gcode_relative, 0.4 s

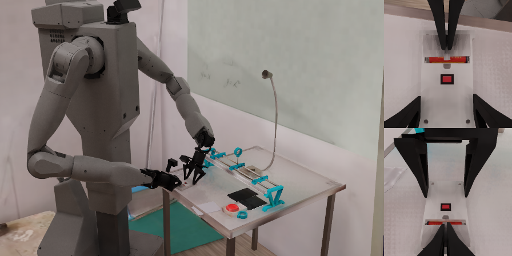R 348 44 28, 40 80 -45, 89 -45 0, 3. L 379 105 19, -23 -45 -86, -89 46 0, 55. Camera 994 -1602 950, -31 89 -34, 94 33 0

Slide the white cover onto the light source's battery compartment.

T1 G91 G1 X6.3 Y13.7 Z-1.2 A0.0 B0.0 C0.0 S3.4
T2 G91 G1 X-0.3 Y-0.2 Z0.0 A0.0 B0.0 C0.0 S44.8
